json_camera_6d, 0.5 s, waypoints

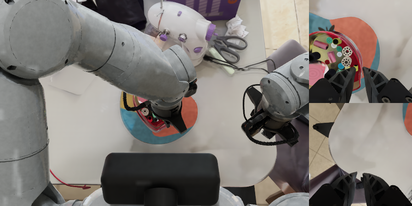R 259 59 818, 5 38 92, -52 -78 35, 13. L 31 41 886, 5 38 93, 52 78 -35, 12. Camera 886, -5 -38 -92
{"right": {"position": [0.259, 0.059, 0.818], "rotation": [-0.854, 0.497, -0.156, -0.518, -0.781, 0.348], "gripper": 0.013}, "left": {"position": [0.031, 0.041, 0.886], "rotation": [0.850, -0.503, 0.155, 0.523, 0.778, -0.347], "gripper": 0.012}}

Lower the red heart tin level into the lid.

{"right": {"position": [0.259, 0.058, 0.818], "rotation": [-0.854, 0.497, -0.157, -0.518, -0.781, 0.348], "gripper": 0.014}, "left": {"position": [0.008, 0.016, 0.841], "rotation": [0.850, -0.502, 0.156, 0.523, 0.778, -0.348], "gripper": 0.012}}
